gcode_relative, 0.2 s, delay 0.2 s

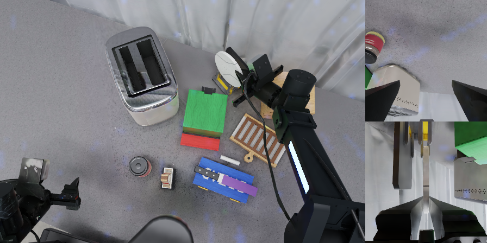R 595 -68 160, 55 72 -42, -80 60 -1, 8. L 177 297 189, 55 10 -83, -18 98 0, 83. Camera 245 5 797, 25 7 -97, 27 -96 0

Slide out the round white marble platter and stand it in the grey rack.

T1 G91 G1 X0.4 Y-0.3 Z-7.2 A0.0 B0.1 C0.0 S0.0
T2 G91 G1 X0.0 Y0.0 Z0.0 A0.0 B0.0 C0.0 S83.2
